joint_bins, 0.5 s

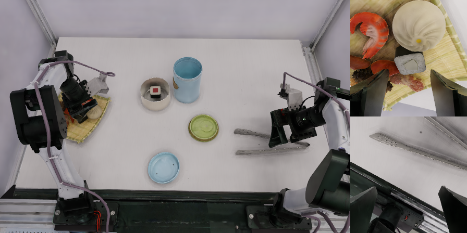R joints -17 80 63 -70 -26 -36, 215 -314 130, 17 40 -90, 36 -88 -32, 87. L joints 11 113 84 -59 10 71, 355 383 53, 7 -15 -99, -86 -51 1, 58. Camera -175 13 945, 50 2 -87, 2 -100 0

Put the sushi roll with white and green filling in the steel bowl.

128 128 128 128 128 128 255 127 131 125 133 127 128 170
